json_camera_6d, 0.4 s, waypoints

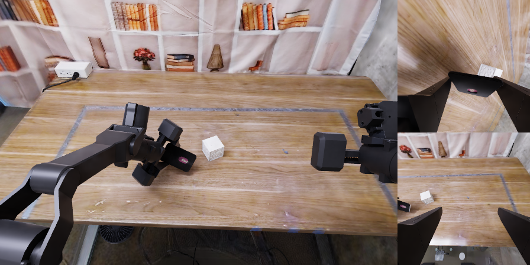R 284 25 459, 1 -15 99, 100 4 0, 86. L -82 68 710, 44 18 88, 51 -85 -8, 60. Camera 644, 0 -68 -73
{"right": {"position": [0.284, 0.025, 0.459], "rotation": [0.043, -0.988, -0.147, 0.999, 0.044, -0.003], "gripper": 0.086}, "left": {"position": [-0.082, 0.068, 0.710], "rotation": [-0.733, -0.489, 0.473, 0.515, -0.853, -0.084], "gripper": 0.060}}

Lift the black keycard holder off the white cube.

{"right": {"position": [0.284, 0.025, 0.459], "rotation": [0.043, -0.988, -0.148, 0.999, 0.043, -0.003], "gripper": 0.086}, "left": {"position": [-0.104, 0.088, 0.705], "rotation": [-0.895, -0.035, 0.444, 0.120, -0.979, 0.165], "gripper": 0.020}}
